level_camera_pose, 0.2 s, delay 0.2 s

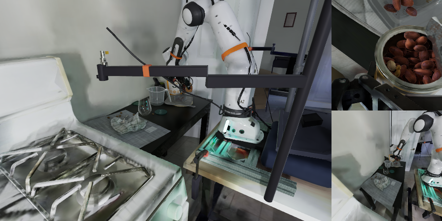R 166 427 1398, 47 85 21, -42 0 91, 86. Camera 539, 0 41 91, 100 0 0
R542607600547585521458500591086

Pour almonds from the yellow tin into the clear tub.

R543607600536592517457500590070
